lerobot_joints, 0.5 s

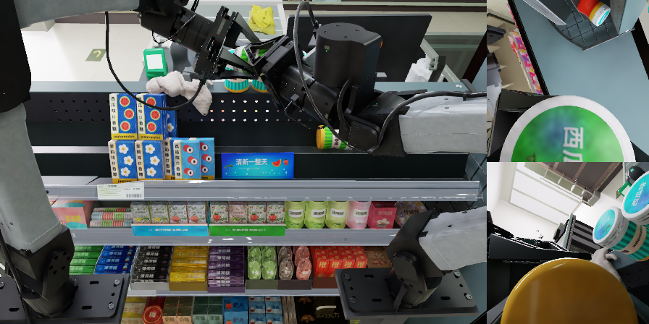R joints 45 58 31 22 14 63, 282 -50 267, 85 52 -9, 18 -44 -88, 58. L joints -28 100 88 -43 61 -107, 290 -42 263, -17 -90 -39, 88 -32 34, 52. Camera -244 -3 551, 71 -3 -70, -3 -100 1
{"right_j1.pos": 45.4, "right_j2.pos": 58.1, "right_j3.pos": 30.7, "right_j4.pos": 22.3, "right_j5.pos": 13.7, "right_j6.pos": 63.0, "right_grip.pos": 59, "left_j1.pos": -28.2, "left_j2.pos": 100.3, "left_j3.pos": 87.9, "left_j4.pos": -42.7, "left_j5.pos": 61.3, "left_j6.pos": -106.7, "left_grip.pos": 53}

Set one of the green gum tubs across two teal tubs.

{"right_j1.pos": 45.4, "right_j2.pos": 57.6, "right_j3.pos": 30.4, "right_j4.pos": 22.1, "right_j5.pos": 13.7, "right_j6.pos": 63.0, "right_grip.pos": 77, "left_j1.pos": -28.2, "left_j2.pos": 100.3, "left_j3.pos": 87.9, "left_j4.pos": -42.7, "left_j5.pos": 61.2, "left_j6.pos": -106.6, "left_grip.pos": 45}
